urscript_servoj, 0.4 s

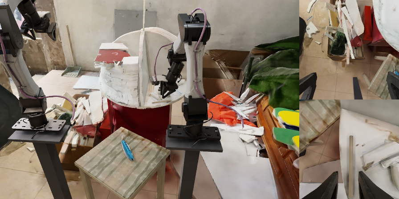R joints 11 111 63 -39 -22 -96, 318 -188 603, -2 37 -93, 96 28 9, 25. L joints 14 75 92 -78 5 11, 281 363 900, 48 3 -87, 2 -100 -2, 90. Camera -647 -187 1158, 85 6 -52, 7 -100 0
servoj([0.1893, 1.9412, 1.0980, -0.6751, -0.3758, -1.6788]) # right
rq_move(184) # right
servoj([0.2397, 1.3101, 1.5984, -1.3604, 0.0886, 0.1978]) # left
rq_move(0) # left

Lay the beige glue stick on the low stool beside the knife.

servoj([0.1881, 1.9861, 1.0863, -0.6205, -0.3755, -1.6707]) # right
